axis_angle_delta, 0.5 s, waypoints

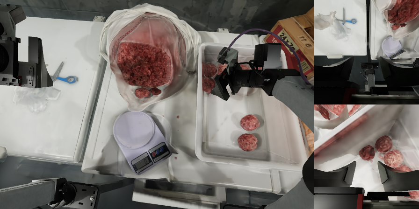R 451 -174 74, 35 63 -69, 86 -51 -3, 73. L 273 349 310, 47 -2 -88, -1 -100 2, 87. Camera 93 18 691, 37 5 -93, 13 -99 0

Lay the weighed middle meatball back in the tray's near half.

right position: 1.4 2.0 -4.3; rotation: 0.09 -0.72 0.69 1.8; gripper: 7.3
left position: 0.0 0.0 0.0
